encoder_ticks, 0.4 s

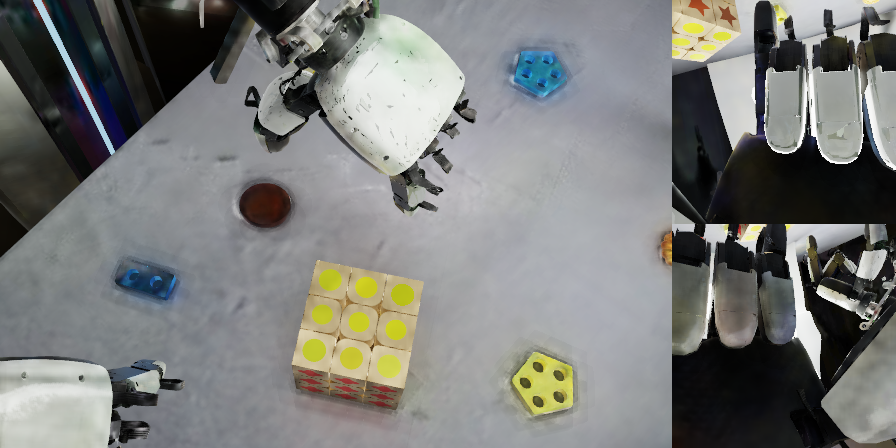R joints -82 -21 52 -20 56 6, 283 -284 173, -38 79 -48, -92 -26 29, 96, tips 38 133 71, 41 7 80, 26 76 7, 41 75 -8, 54 72 -21. L joints 12 -95 49 -112 -90 150, 351 -38 119, -4 -55 -84, 97 16 -15, 94, tips 39 -131 71, 39 -9 76, 25 -71 7, 30 -78 -18, 51 -69 -22. Camera 512 -300 705, -22 33 -92, 84 54 0
1112,1813,2640,1822,2688,2115,96,38,133,71,41,7,80,26,76,7,41,75,-8,54,72,-21,2182,962,2602,776,1030,3751,94,39,-131,71,39,-9,76,25,-71,7,30,-78,-18,51,-69,-22

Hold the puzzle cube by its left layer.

1494,1759,2722,1253,2418,2631,96,38,133,71,41,7,80,26,76,7,41,75,-8,54,72,-21,2210,918,2656,866,1029,3622,94,39,-131,71,39,-9,76,25,-71,7,30,-78,-18,51,-69,-22
